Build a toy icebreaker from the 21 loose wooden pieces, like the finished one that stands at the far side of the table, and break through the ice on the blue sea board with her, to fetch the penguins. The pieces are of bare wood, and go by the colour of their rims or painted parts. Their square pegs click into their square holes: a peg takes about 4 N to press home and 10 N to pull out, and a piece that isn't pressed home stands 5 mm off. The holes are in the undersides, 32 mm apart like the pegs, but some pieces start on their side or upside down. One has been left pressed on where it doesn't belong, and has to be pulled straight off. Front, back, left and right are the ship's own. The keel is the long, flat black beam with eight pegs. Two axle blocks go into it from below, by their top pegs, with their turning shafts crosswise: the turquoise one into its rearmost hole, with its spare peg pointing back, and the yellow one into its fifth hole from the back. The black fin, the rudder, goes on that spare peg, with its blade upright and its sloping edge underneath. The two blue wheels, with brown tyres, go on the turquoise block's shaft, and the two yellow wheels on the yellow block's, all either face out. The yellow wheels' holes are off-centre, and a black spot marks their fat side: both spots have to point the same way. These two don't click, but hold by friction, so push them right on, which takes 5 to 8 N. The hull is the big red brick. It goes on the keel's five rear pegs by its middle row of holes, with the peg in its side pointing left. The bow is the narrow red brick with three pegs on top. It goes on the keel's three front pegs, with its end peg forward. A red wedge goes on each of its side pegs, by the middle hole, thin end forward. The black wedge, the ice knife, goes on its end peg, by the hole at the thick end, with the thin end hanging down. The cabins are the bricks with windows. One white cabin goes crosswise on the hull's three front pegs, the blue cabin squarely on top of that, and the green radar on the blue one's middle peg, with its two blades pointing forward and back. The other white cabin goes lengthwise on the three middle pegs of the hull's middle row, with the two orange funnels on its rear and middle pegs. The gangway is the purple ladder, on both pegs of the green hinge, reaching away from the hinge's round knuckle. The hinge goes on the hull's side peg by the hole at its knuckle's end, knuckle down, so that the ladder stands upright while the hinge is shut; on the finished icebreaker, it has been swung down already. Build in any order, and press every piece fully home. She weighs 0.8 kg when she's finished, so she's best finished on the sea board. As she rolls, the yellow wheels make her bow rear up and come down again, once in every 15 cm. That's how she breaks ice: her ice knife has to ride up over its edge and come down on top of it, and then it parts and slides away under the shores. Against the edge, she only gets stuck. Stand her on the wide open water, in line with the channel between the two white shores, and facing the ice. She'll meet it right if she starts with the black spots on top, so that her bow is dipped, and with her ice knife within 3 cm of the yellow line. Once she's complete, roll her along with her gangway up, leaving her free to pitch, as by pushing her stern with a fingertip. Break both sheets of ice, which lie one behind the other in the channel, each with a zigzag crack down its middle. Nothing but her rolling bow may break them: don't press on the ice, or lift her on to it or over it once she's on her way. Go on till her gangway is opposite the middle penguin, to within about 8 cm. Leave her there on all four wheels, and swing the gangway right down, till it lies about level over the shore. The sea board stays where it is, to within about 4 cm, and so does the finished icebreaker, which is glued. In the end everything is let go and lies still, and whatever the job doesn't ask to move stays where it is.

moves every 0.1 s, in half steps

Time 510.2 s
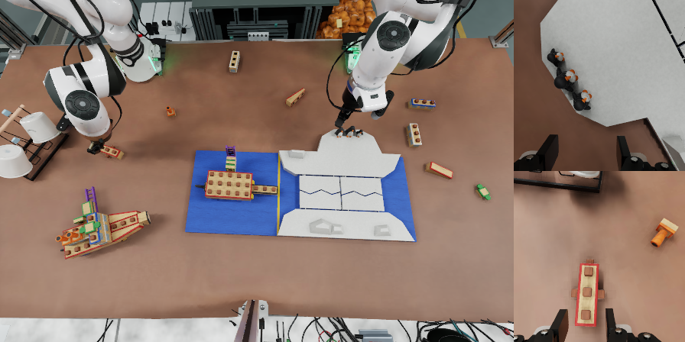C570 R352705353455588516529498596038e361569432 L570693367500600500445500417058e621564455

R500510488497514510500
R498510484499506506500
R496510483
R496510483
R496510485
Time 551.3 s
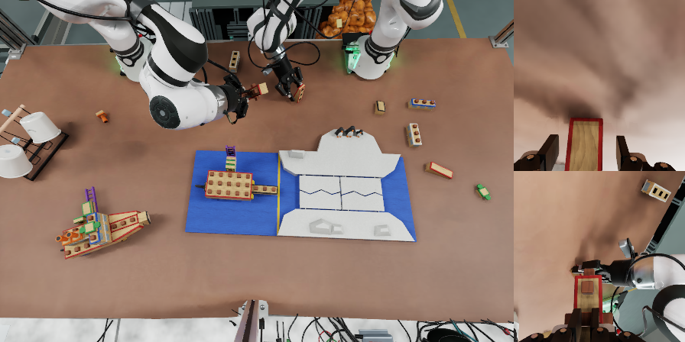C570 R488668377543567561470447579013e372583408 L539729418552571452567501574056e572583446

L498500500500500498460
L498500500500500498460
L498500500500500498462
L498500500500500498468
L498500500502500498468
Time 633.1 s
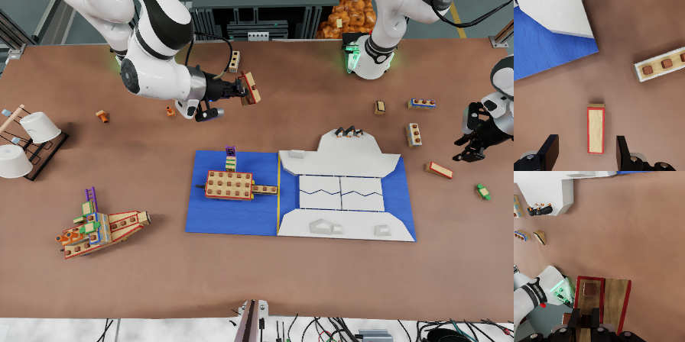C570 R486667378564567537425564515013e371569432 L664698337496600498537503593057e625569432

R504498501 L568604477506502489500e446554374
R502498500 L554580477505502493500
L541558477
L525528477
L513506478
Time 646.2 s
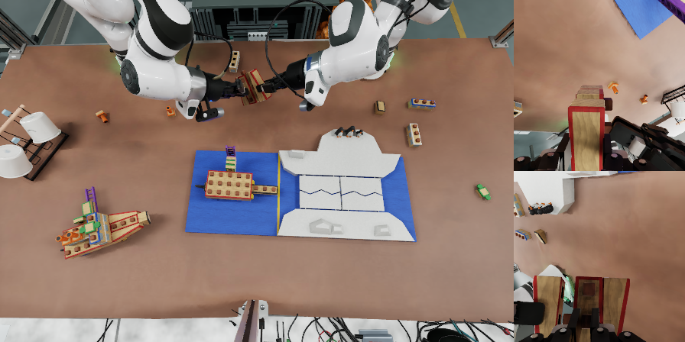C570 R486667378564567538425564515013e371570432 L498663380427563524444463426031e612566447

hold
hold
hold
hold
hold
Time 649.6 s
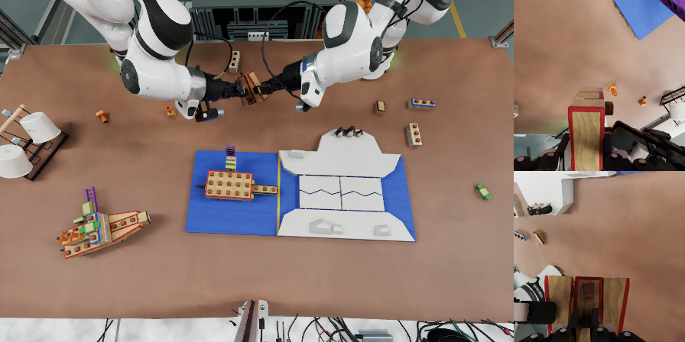C570 R486667378564567538425564514013e371570432 L496665380426563523445463425031e611566446

R504498501 L481516506498496502490
R504498501 L475520507498496502490
R504496501 L477516505
R506494501 L479514503
R508490499 L481510504
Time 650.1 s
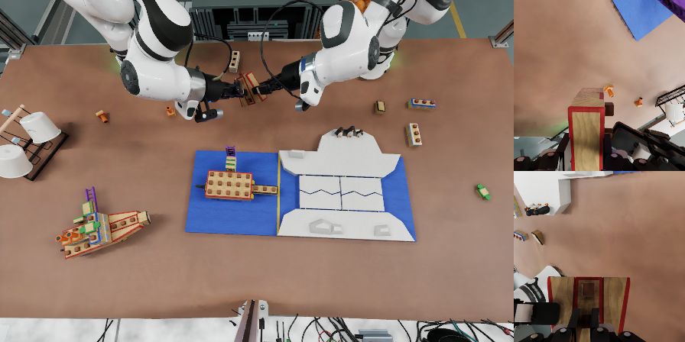C570 R485668378564567538424564515012e371570432 L495667381425563520447461425031e610566446

R508490499 L484510502
R508490499 L494500499500502498490
R508490499 L505490495501504496490
R508490499 L511486493501504496490
R508490499 L515480492501504496490
R508490501 L515482494503504496490
R508492503 L513482496503504496490
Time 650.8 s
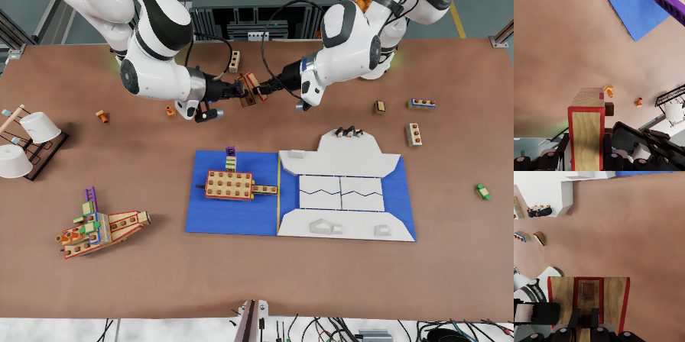C570 R486668377564567537425564515012e371570432 L495666380425563520447460425031e611566446

R505494505 L512486498503504496490
R503498506 L510488499504504497490
R503498506 L510488499504504497490
R503498506 L508490499504502497490
R501500504 L506490499
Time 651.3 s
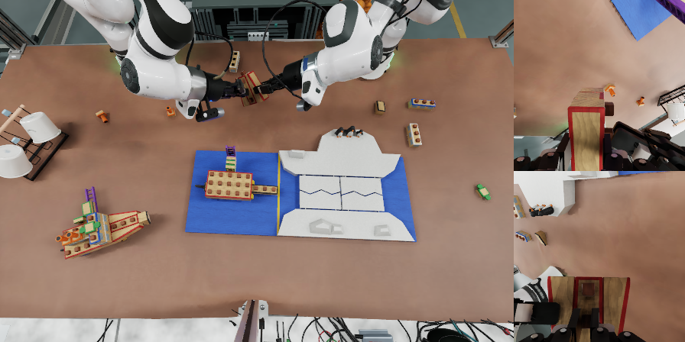C570 R487667378565567537425564515012e371570432 L496665380426563521446461426031e611566446

R497502504 L504492497
R496504503 L503494496
R496504503 L501496496
R494506503
R494506503
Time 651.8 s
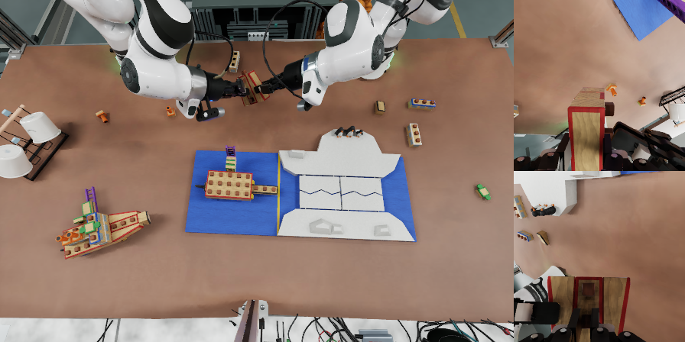C570 R487666378565566537425565515012e371570432 L497665380426564522445463425031e611566446

R494506503
R494506503
R494506503
R494506503
R494506503
R494506503
R494506503
R494506501 L501498496498500500514
R496506501 L501498496498500500510
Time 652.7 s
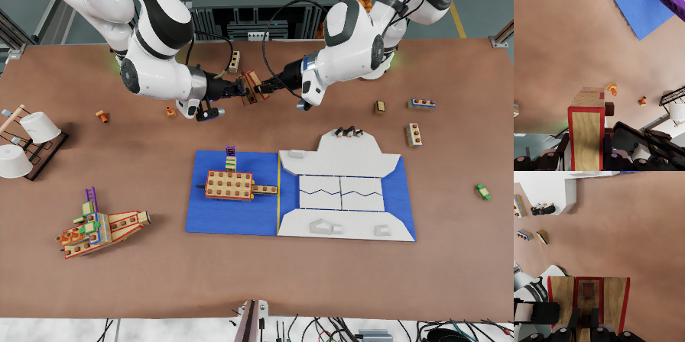C570 R487666378565566538425565515013e371570432 L496665381426563522445463425034e611566446

R496506501 L501498496498500500510
R496506499
R497506496
R497506496
R497506496
R497506496
R497504496
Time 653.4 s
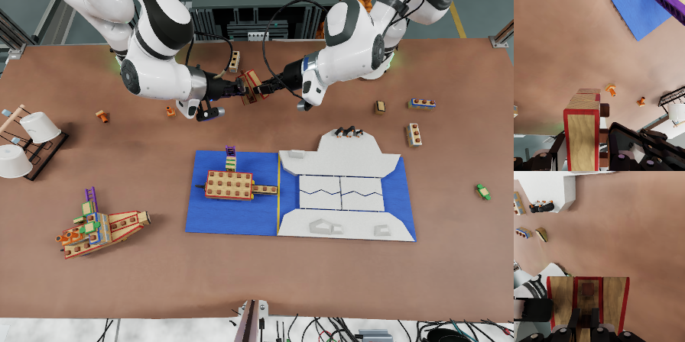C570 R487667379565566538425565515013e371570432 L496664380426564522445462425041e612566447

R499504496
R499502496
R499502496
R499502496
R495486491504504503490 L512490498
R489472489510510503490 L525480495
R478456483526522505490 L548464490
R470440480539534509490 L566452489
R467436475553546511490 L590470504506498497540
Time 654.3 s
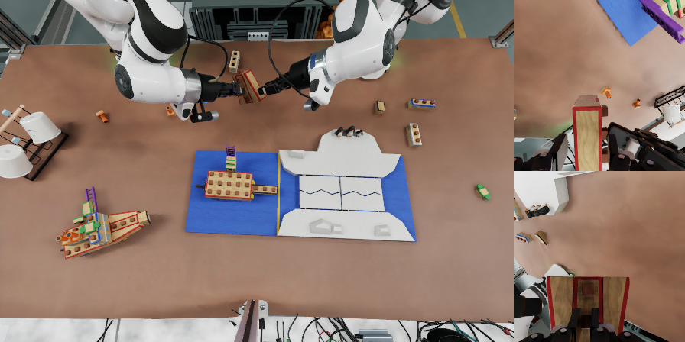C570 R483665377566563540425560529012e370569432 L501660375426565519446460426042e615565449

R465438471561554512490 L610496523511496495540
R471450474559552512490 L630530541513494492540
R474464480555546511490 L640554555514494488532
R476488483559546512490 L630554558514494488519
R474508484565546513490 L613546557513494492506
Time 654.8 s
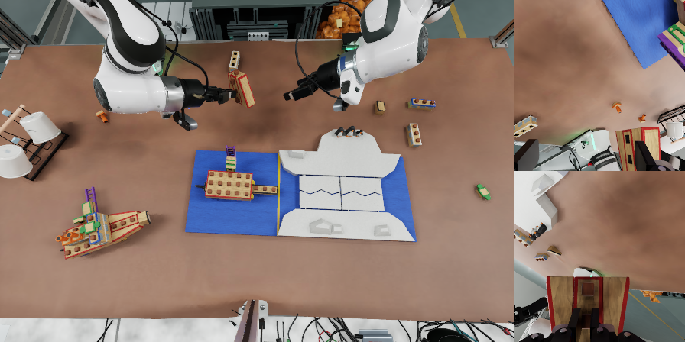C570 R477662373573555541435537566012e368569432 L522665376429569517448467421089e623564455

R476544483565544511490 L591538542513496494500
R480574481561540508490 L577534528511496493500
R490592481550532503490 L581540511513496492500
R501602480538524499490 L587546497513494492500
R510604483529516498490 L587550495513492492500
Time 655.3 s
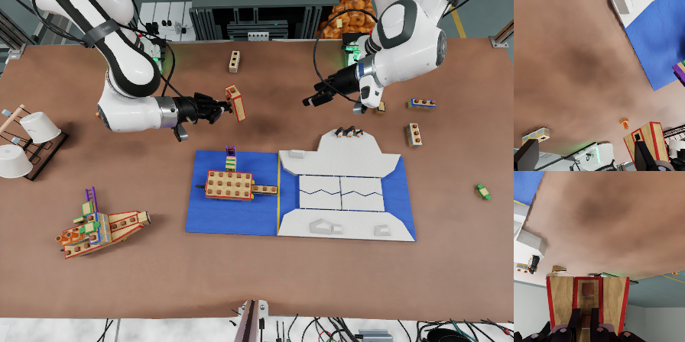C570 R471679372577549541448511584012e362574421 L537671375432572516451472417089e626564459

R512606483520512499490 L581554497513492492500
R512604483514508498490e489566404 L575558500513492490500
R510604483510506497490e496566411 L570562501515492490500
R509604481506504497490 L576562506515494490500
R511602477504504499490 L584564509513494490500
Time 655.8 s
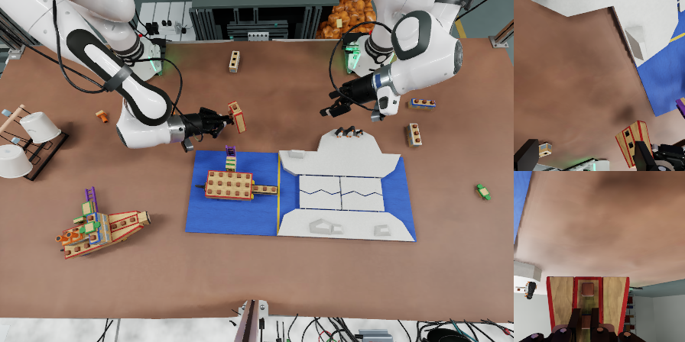C570 R470701372579546542451504587012e359585404 L552679372436575514456478413089e627564458

R511600477 L611568517513492490500
R513600478504504499490 L632572524515490490500
R513590478 L653576534515488490500
R513580478 L662576542513488490500
R513556478 L662572554513490492500
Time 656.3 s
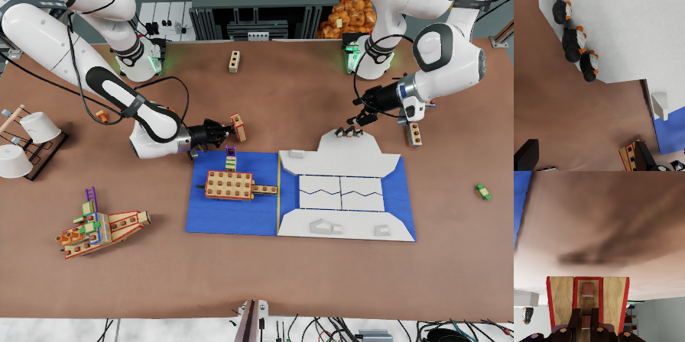C570 R470719372579545542452502588012e359597393 L579692372442581512463488408089e629564458

R513538478 L659568562511490493500
R513516478 L654562573511490493500
R511504479 L651560581509492495500
R509498481 L645558590509492495500e505500523
R506498485 L640556597507490495500e503500523
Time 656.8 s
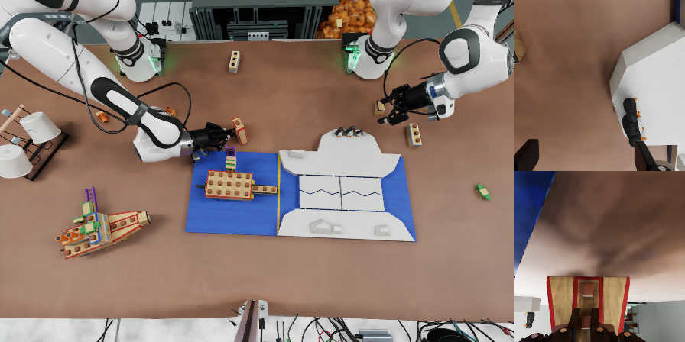C570 R470723371579544542452502588013e359601390 L610703381448584512471495404089e631565459

R506498485 L631556604507490495500
R506498485 L625556609507490495500
R506498487 L601552602504490497500
R503498490 L580548593504492497500
R503500496 L550538577
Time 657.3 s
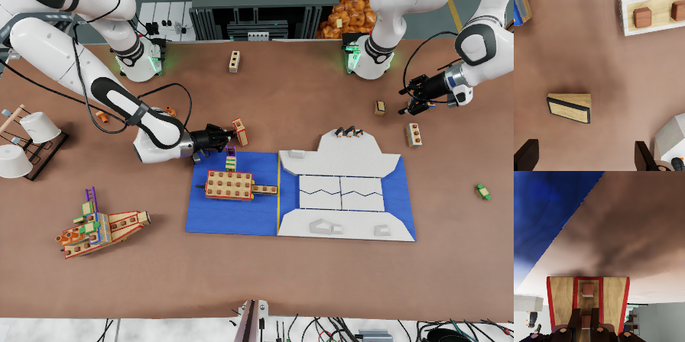C570 R471722370580544541453503588013e360601390 L634712397452587510479500402089e632565462

L530530562502498500500
L510522544
L500516532
L493512525
L491510523501506504500
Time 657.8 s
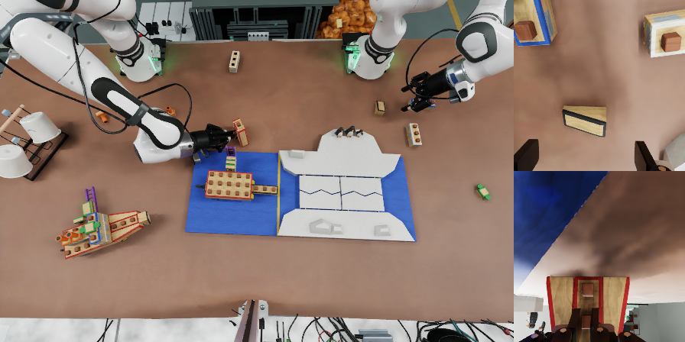C570 R471723370580544541453503588012e360601390 L638714401452587509482500402089e632565463

L491510523501504504500
L491510523501504504500
L491510521
L496508516
L499504508
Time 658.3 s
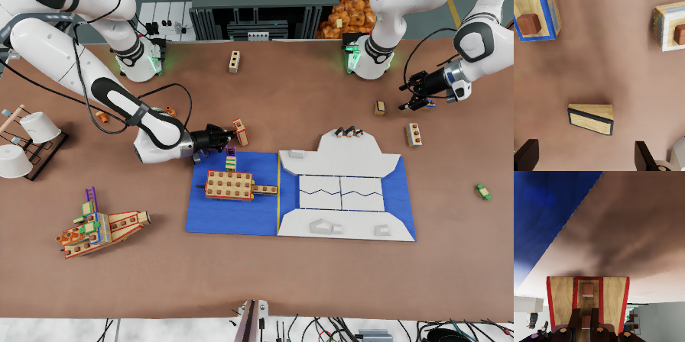C570 R471723370579544541453502588012e360601390 L636715403451587510480500402089e632565463

hold
hold
hold
L496512501
L492520501
L484532502500502500500
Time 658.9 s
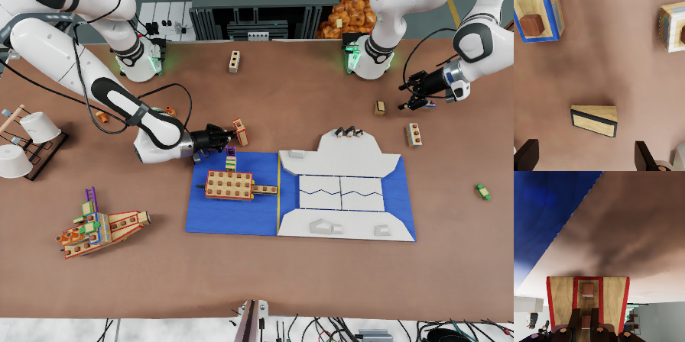C570 R471723370579544541453502588012e360601390 L636716404451587511479500402089e633565461

L478540499
L470546498
L468548498500500502500
L472542496
L476536497
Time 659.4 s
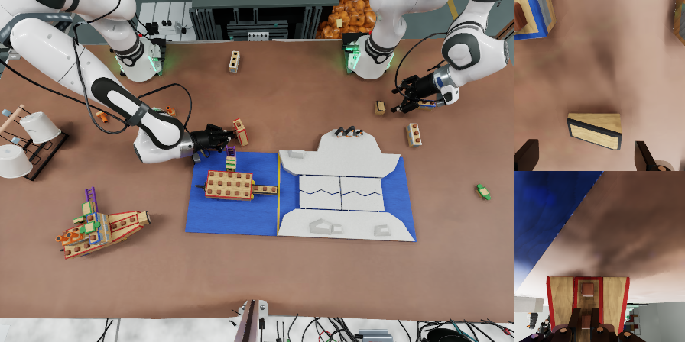C570 R471723370579544541453502588012e360601390 L633723405450586511478500402089e633565453

L480530495
L481526493
L481524491
L481524491
L483518492
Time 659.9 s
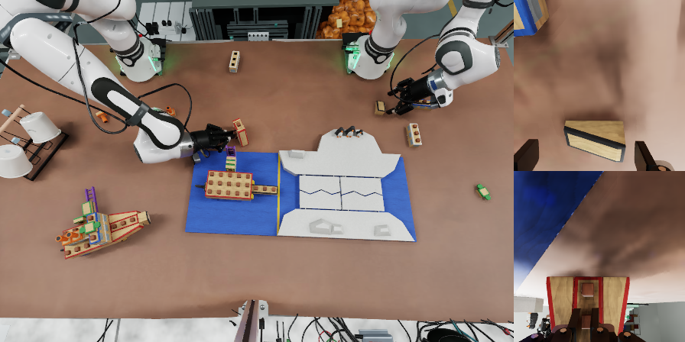C570 R471723370579545541453502588012e360601390 L631728406450586511478500402089e633566445

L485518492
L483518492
L483516490
L483518490
L481518491
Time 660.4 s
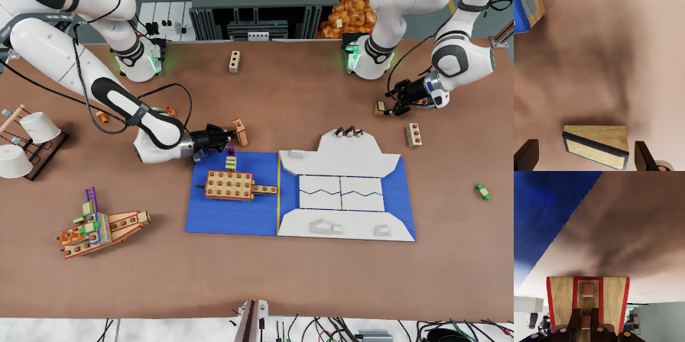C570 R471723370579545541453502588012e360601390 L629730407450586511478500402089e632567441

L483514490
L487510490
L489506489
L490504485
L490504485
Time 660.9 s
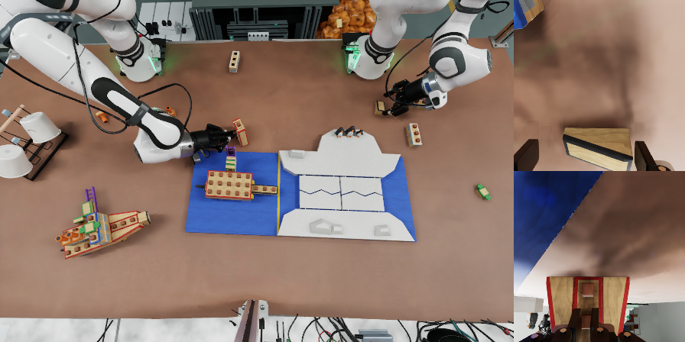C570 R471723370579545541453502588012e360601390 L629732407450586512478500402089e632567439

L490504485
L492504487
L495502491
L501502494
hold
